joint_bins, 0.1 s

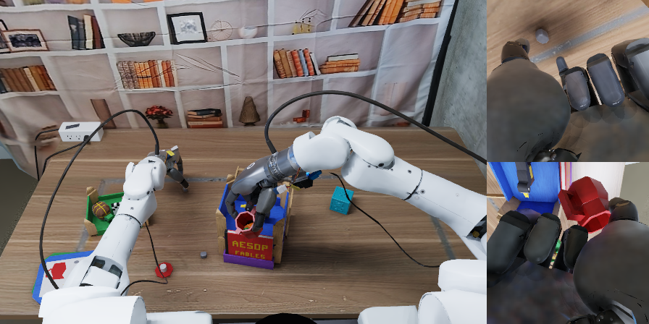R joints -9 -51 -51 -131 -14 -7 61, 391 23 247, -19 -4 -98, -76 -63 17, 42, tips -63 -139 232, -64 -196 232, -28 -136 138, -7 -141 132, 7 -152 120. L joints 25 21 24 -66 60 9 -26, 717 220 50, 3 -11 -99, 92 38 -1, 44, tips -69 140 222, -68 194 222, -32 148 126, -15 158 120, 5 162 111. Camera -182 47 963, 73 -2 -68, -4 -100 -1

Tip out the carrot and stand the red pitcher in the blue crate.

133 122 126 130 132 136 126 49 128 128 128 128 128 128 128 128 128 128 128 128 128 128 128 128 128 128 127 128 129 128 127 128 128 128 128 128 128 128 128 128 128 128 128 128 128 128
